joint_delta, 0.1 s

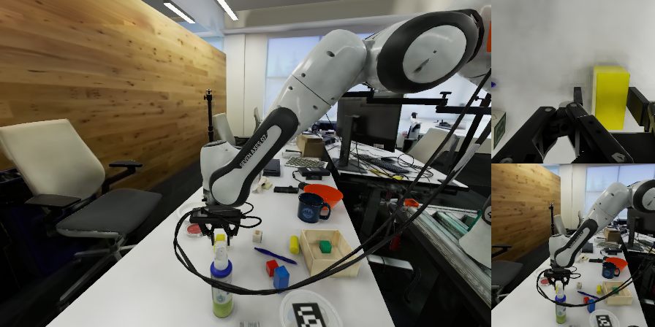R joints 7 61 -9 -83 11 143 71, 689 -6 22, -3 -1 -100, 97 24 -3, 49. Camera 481 467 486, 24 -91 -33, -96 -26 1

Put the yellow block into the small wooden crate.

R492506509507505514488460
